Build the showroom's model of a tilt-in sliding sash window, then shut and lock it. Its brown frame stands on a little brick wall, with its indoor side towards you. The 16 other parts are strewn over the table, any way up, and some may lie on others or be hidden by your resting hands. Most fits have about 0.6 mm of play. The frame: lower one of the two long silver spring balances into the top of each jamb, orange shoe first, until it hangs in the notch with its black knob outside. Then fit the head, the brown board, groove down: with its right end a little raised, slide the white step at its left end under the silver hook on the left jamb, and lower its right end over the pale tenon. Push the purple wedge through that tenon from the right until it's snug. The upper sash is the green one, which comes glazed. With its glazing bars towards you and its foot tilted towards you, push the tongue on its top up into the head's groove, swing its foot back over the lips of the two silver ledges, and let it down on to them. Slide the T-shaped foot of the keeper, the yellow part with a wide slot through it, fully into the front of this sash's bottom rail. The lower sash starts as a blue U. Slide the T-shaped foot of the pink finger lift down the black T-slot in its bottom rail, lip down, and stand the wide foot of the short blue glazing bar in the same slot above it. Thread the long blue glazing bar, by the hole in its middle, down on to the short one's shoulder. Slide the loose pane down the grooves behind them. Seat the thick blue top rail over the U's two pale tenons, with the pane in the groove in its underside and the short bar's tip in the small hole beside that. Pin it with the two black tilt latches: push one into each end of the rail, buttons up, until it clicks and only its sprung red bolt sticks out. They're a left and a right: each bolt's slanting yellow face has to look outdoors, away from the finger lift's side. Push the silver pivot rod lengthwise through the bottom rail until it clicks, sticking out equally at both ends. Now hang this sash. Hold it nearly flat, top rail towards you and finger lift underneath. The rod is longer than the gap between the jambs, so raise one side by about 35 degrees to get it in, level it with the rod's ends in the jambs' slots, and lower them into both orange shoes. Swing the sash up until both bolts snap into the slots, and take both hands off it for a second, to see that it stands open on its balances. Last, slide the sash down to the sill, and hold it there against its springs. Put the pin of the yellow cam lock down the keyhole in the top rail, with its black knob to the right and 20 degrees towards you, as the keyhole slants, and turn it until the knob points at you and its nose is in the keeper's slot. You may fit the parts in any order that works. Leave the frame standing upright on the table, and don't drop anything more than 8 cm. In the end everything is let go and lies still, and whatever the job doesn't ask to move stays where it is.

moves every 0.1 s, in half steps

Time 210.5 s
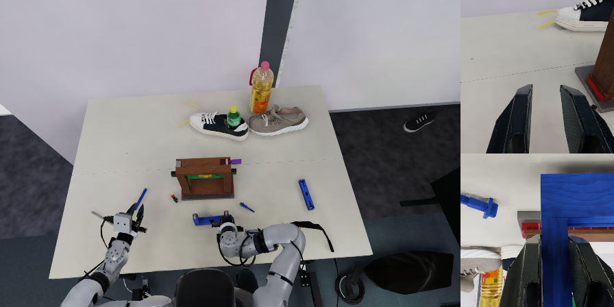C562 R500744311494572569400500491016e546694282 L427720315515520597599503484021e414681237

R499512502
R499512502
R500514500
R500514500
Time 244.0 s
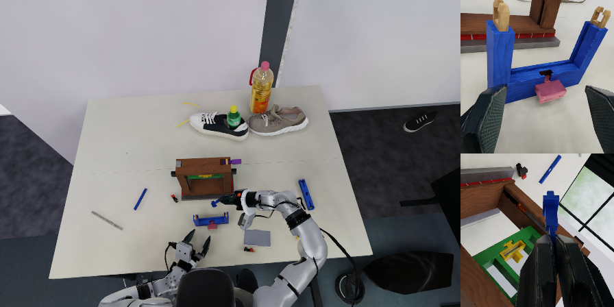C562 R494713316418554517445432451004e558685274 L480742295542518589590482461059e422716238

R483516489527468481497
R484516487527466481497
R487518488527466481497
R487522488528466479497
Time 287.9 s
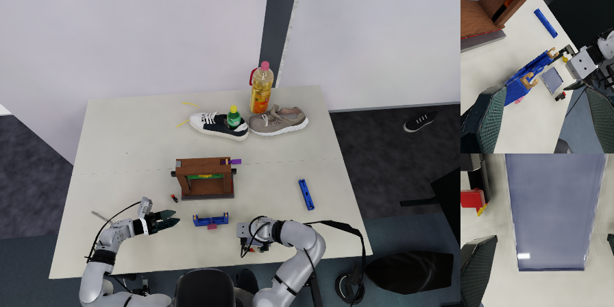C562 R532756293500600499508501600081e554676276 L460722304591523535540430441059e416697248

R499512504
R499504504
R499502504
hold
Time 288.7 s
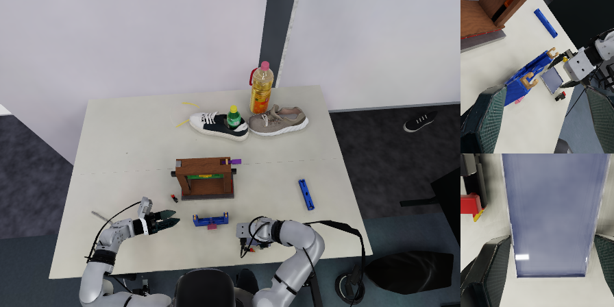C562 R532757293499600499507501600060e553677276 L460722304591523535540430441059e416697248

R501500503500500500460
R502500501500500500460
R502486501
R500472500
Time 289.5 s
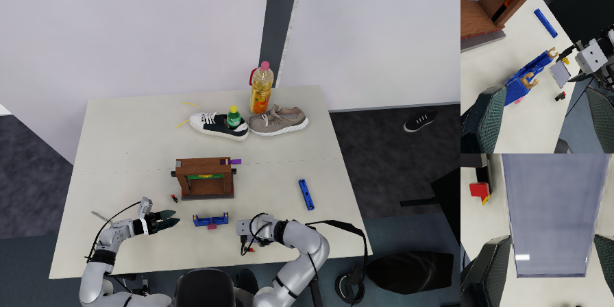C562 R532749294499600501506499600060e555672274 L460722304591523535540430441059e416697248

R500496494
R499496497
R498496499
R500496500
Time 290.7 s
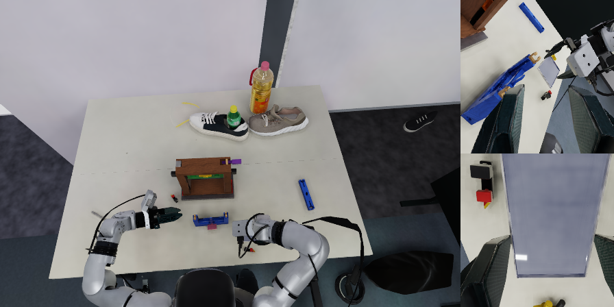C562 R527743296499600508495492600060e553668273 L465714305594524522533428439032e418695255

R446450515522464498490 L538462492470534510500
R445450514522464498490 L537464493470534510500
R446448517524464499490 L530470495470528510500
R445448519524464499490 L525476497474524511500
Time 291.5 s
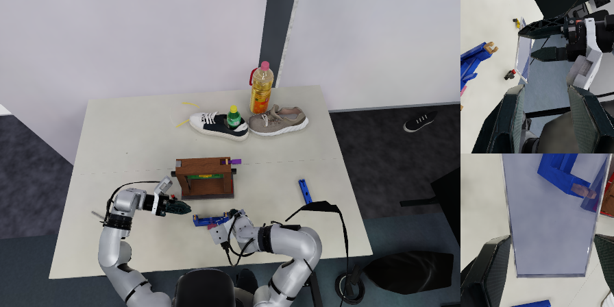C562 R508725301491594533455466583060e545658272 L473704304595530493523418448032e427686270

R442446520526462500490
R442448520524464499490
R460464514517476500490e493496501
R466468514514480502490e497500501
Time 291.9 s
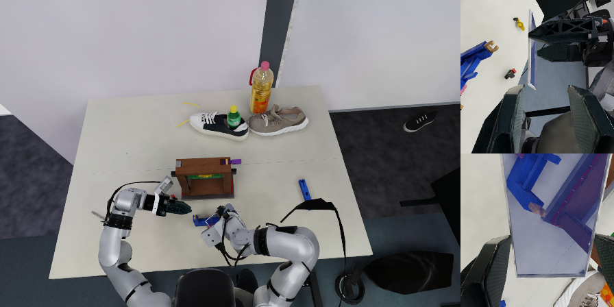C562 R499717303483590541440458568060e543655270 L474704304595531493523418448032e428686270

R468468515514480502490 Le499486497
R468468515515480500490 Le497486497
R471472514514484502490
R476476512512486503490
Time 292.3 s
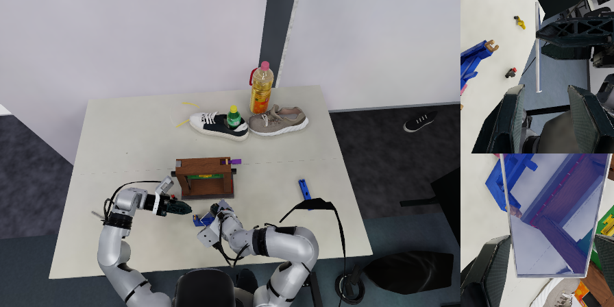C562 R495713305479587545434454559060e542655270 L474704304594532492523418448032e428685270

R480480511510488502490
R482480512508490501490
R485482511508492501490
R483482510508492501490
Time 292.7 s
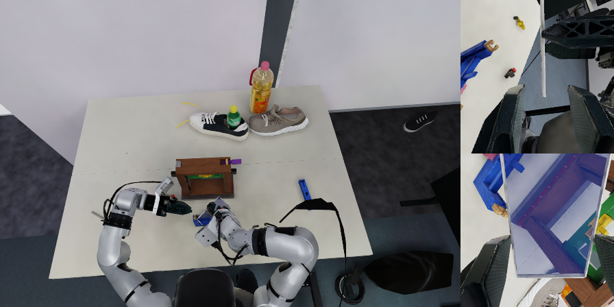C562 R493711306477585547431452554060e542654270 L474704304595531492523418448032e427685270

R483482510508492501490
R485486509508494501490
R491490507506496502490
R495492507
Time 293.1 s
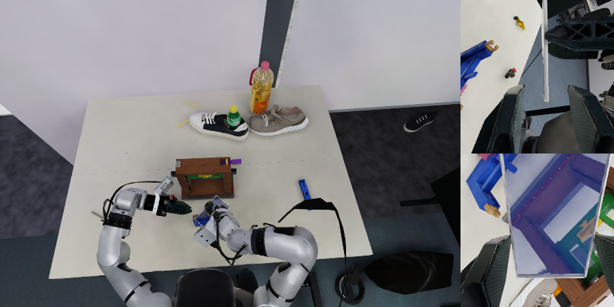C562 R491709306475584548429451550060e541654270 L474704304595531492523418448032e427685270

R495492507
R495494507
R497494507
R498494506
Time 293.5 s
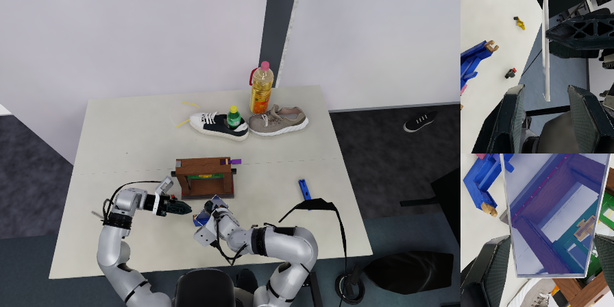C562 R491709306474584548429450550060e542654269 L474704304595531492523418448032e427685270

R497498503
hold
hold
hold
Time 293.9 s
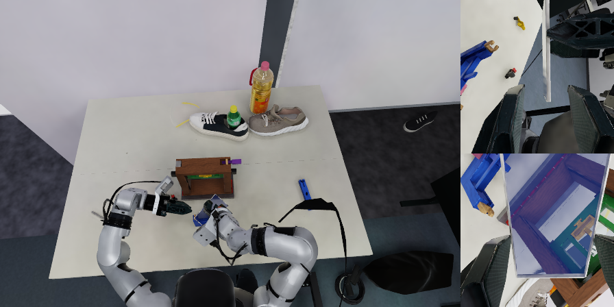C562 R490708307474583549429449549060e542654270 L474704304595531492523418448032e427685270

hold
L516502498497500501494
L532506496495498502494
L540506492
L538506492
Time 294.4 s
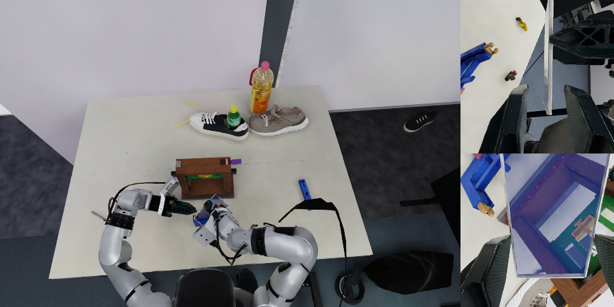C562 R490709307474583549429449549060e541654270 L477705304594533494526417450027e428686270

L526504495
L521502496
L519504495
L521506496
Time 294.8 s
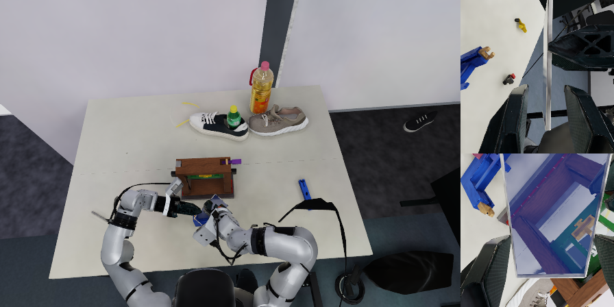C562 R490709307474583549429449549060e541654270 L482706304594533493526417450027e429687271

L519504495
L517504496
L517504494
L517504496
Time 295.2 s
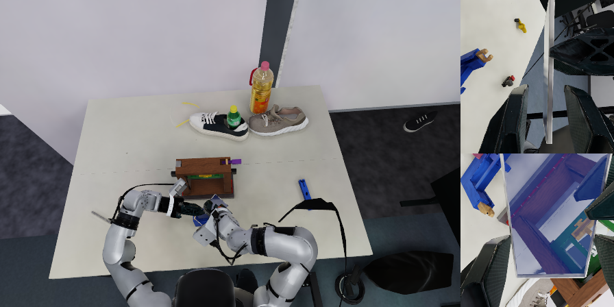C562 R490709307474583549429449549060e541654270 L484707304594533493526417450027e429688271

L512502496
L508500497
L503500497
L504500495
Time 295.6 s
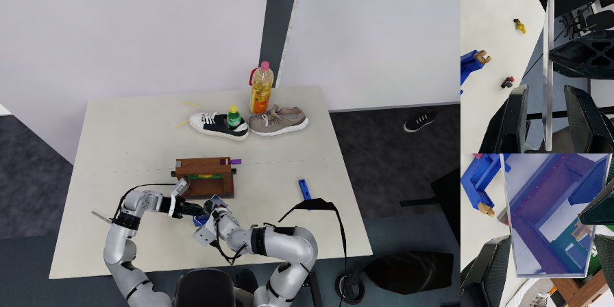C562 R490709307474583549429449549060e541654270 L485707304594533493526417450027e429689271

L503500497499500497473
L503500497499500497473
L503498499498500499487
hold
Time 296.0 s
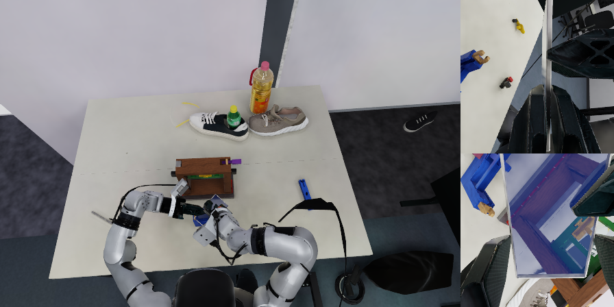C562 R491709307474583549429449549060e541654270 L485707303594533493525417450004e429689271

hold
hold
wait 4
R500500500500500500514
R500498500500500500507
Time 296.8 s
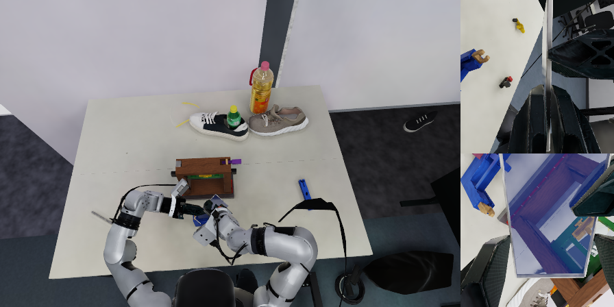C562 R491709307474583549429449549061e541654270 L485707303594533493525417451004e429689271

hold
hold
hold
hold
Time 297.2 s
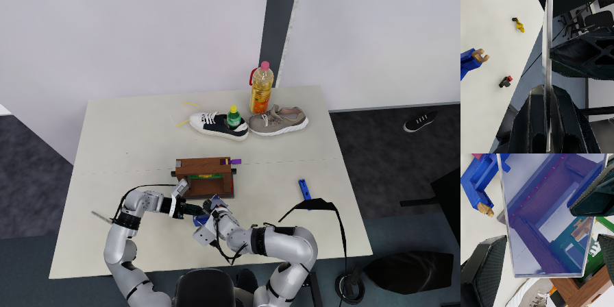C562 R490709307474583549429449549066e542654269 L485707303594533493525416451004e429689272

hold
R506482490
R513464479
R515482474502492505493 L500502500509506506497
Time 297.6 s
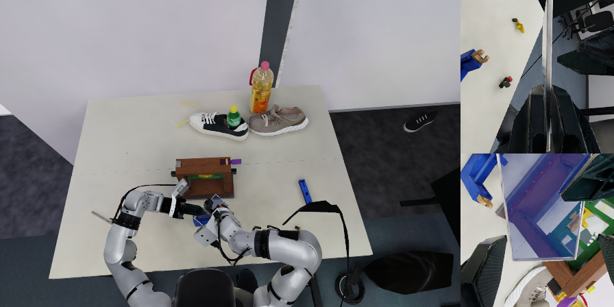C562 R492704305473582550430447549065e544653267 L486707303594532493525417451004e430689272

R512512475503484510493 L499504502517512511497
R513532477505474515500 L496512505526516521497
R515538480507472516500 L496516505528518526497
R516540476508468518500 L496518505532520528497
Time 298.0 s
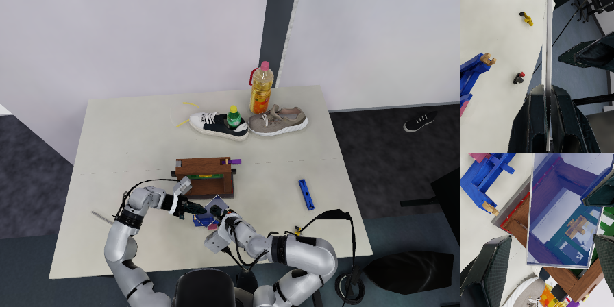C562 R495707302458576549431438538060e554658263 L486707304590543489527428436004e431686273

R513542473510466519500 L495518507532520528497
R514542471510466519500 L495518507532520528497
R511542468510464519500 L494516509532518528497
R511540468508464518500 L494516509532518528497
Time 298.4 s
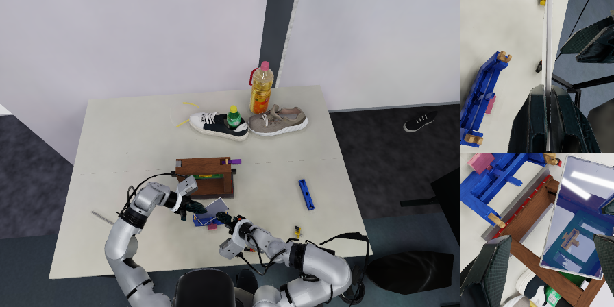C562 R498712299440566546436426522060e564666257 L485709305581557488527445421004e433682274

R511542468508464518500 L494516509532518528497
R510538470506468517500 L496516511532520528497
R509534471504472517500 L496514511532520528497
R503522477500482511500 L493514512534520529497
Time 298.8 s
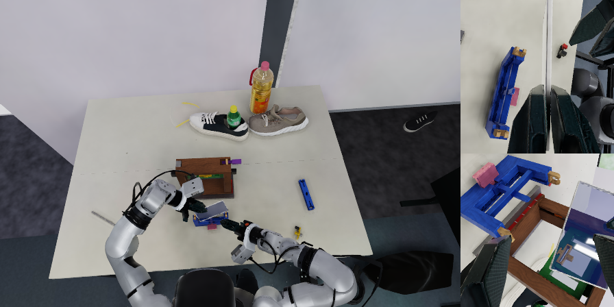C562 R501717296427556538442419508060e568671253 L485710306570570491523465409004e434679274

R499514482499490504500 L493514512534518529497
R495506485497496503500 L493512512534518527497
R496506488 L492512514534518527497
R496506488495498502500 L492510514533518526497
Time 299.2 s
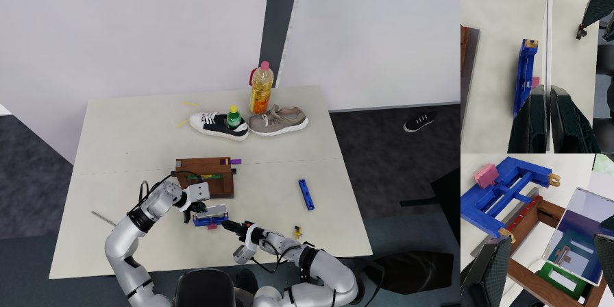C562 R501718296425555538443418506060e568672253 L485712306559581496514485402004e435677274

R496508488493498501500 L491510516531514525497
R497506492 L492516514523510518497
R496504494 L495522513516506513497
R497502497 L496518511510502506497
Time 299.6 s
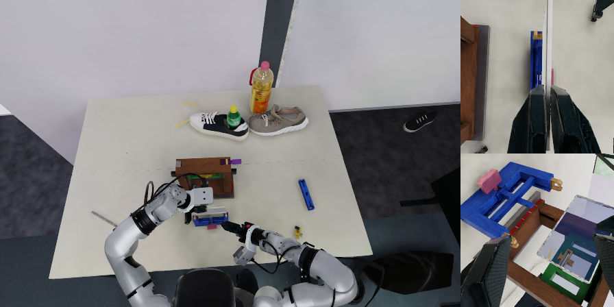C562 R501719295425555536443418506060e568672253 L485714307552586501508496400004e435676274

L494518510507498505497
L494518509
L494518510
L494520509
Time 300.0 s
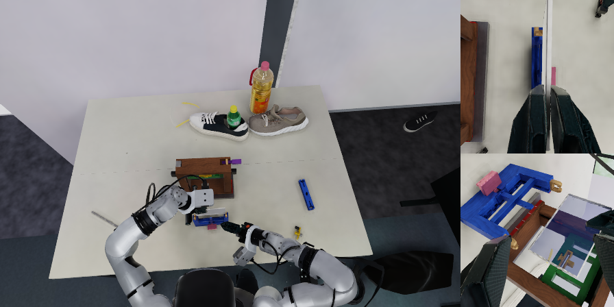C562 R500719295425555536443418507060e568672253 L485717307551586502508498400004e435678275

L494520509
L494514509
L496506509
L496502509
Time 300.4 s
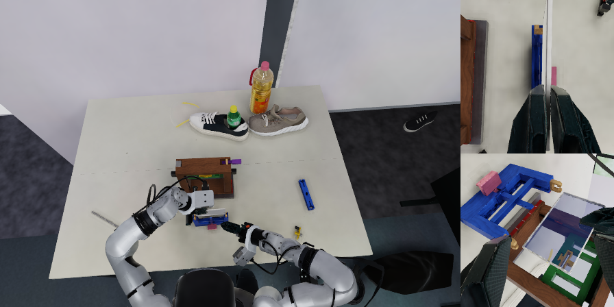C562 R500719295425555536443418507060e568672253 L485719307551586502508498400004e434679275

L494504509
L494504509
L494504509
L495502507
L498500506
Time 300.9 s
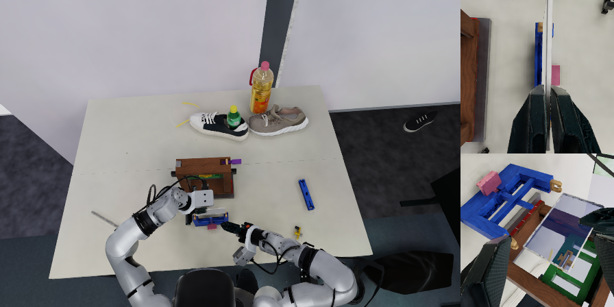C562 R500719295425555536443418507060e568672253 L484719308550587504509499400004e434679275

hold
hold
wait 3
L500504500
L500508500
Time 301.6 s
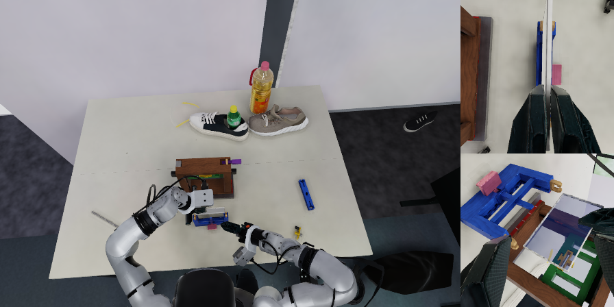C562 R500719295425555536443418507060e568672253 L484720308550587504509499400004e434679275

L500510500
L500508500
L500510500
L500510500
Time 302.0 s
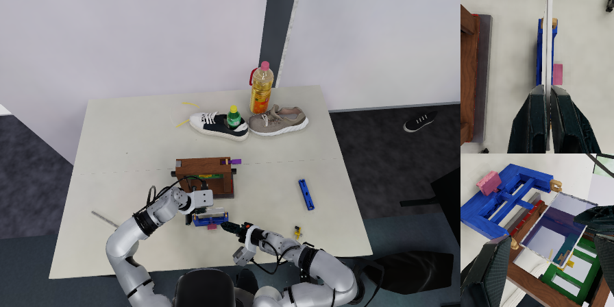C562 R500719295425555536443418507060e568672253 L484721308550587504510499400004e434680275

L500510500
L498510499
L498510499502502501497
L498510499
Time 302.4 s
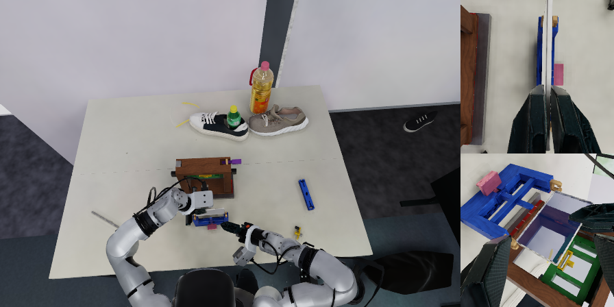C562 R500719295425555536443418507060e568672253 L484723308550586504509500400004e434681275

L497512501
L497512501
L498508499
hold
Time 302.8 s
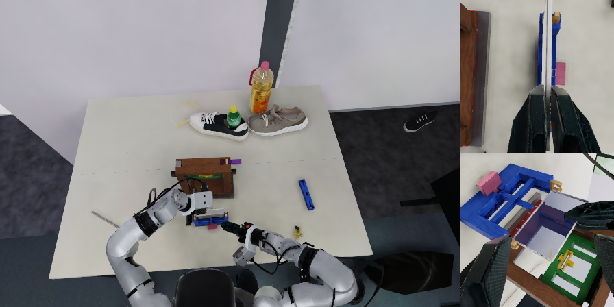C562 R500719295425555536443418507060e568672253 L483724309550586505509500400004e433682274

hold
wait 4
L500502500
L500504500
hold
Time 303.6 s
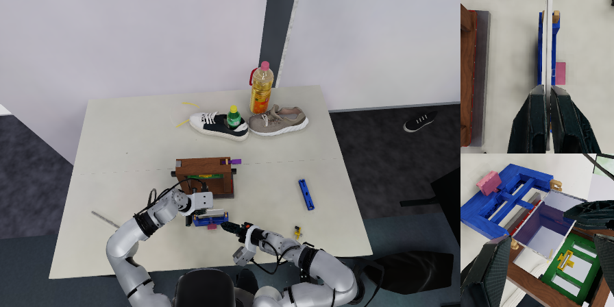C562 R500719295425555536443418507060e568672253 L483725308550587505509500400004e433682274

L501504498
hold
L501504498
hold
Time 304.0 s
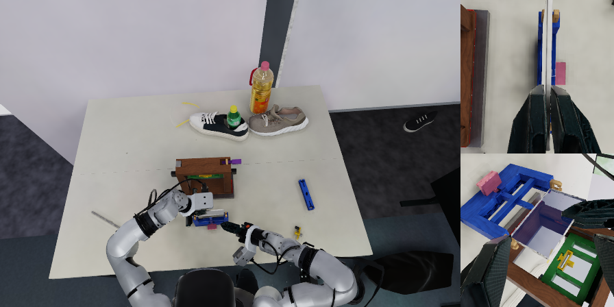C562 R500719295425555536443418507060e568672253 L483725308550587505509500400004e433683274

L500502500
L500504500
L501504498
L501506498
L500506500
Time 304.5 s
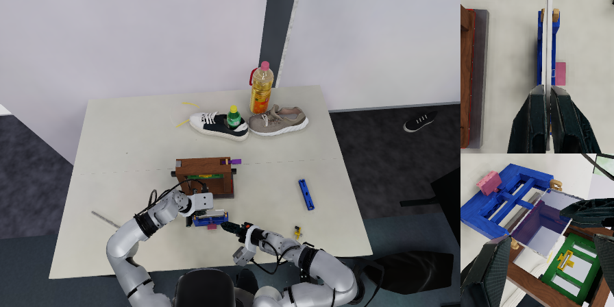C562 R500719295425555536443418507060e568672253 L483726308550587505509500400004e433683274

L500508500
L500506500
hold
hold
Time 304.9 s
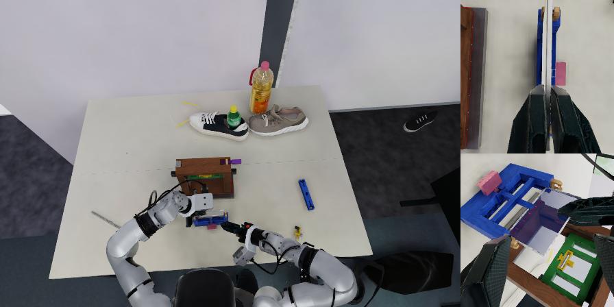C562 R500719295425555536443418507060e568672253 L483727308550587504509500400004e433683274

hold
L500506500
L500512500
L502520501
L502526501
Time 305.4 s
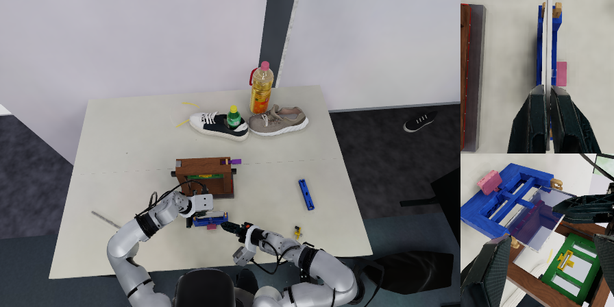C562 R500719295425555536443418507060e568672253 L483730308550587504509500400004e433685274

L502528501
L502528501503502499497
L502526501
L502524501
